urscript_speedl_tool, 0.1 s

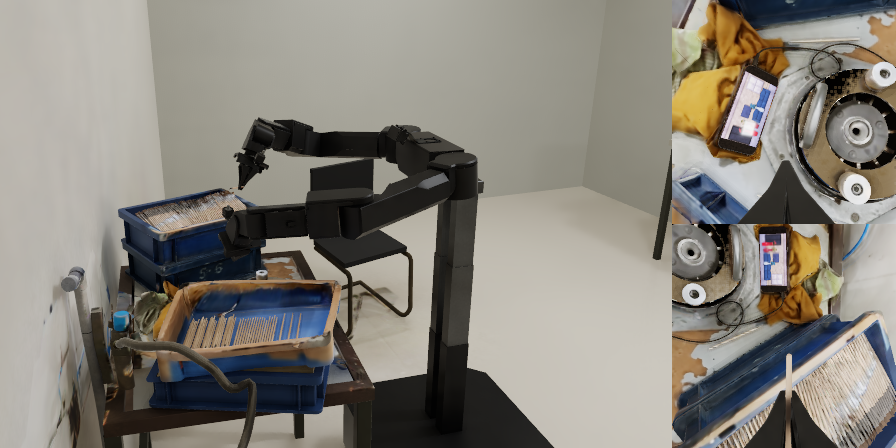R -290 591 1957, -36 84 -41, -86 -47 -21, 3. L -283 720 1704, -31 81 49, 85 0 53, 0. Base. Camera 942, 0 34 94, 100 0 0

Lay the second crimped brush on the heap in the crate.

speedl(in_tool([-0.112, -0.015, -0.009, 0.12, -0.37, -0.50]), a=5) # right
rq_move(255) # right
speedl(in_tool([0.000, 0.000, 0.000, 0.00, 0.00, 0.00]), a=5) # left
rq_move(255) # left
set_base([0.000, 0.000, 0.00])
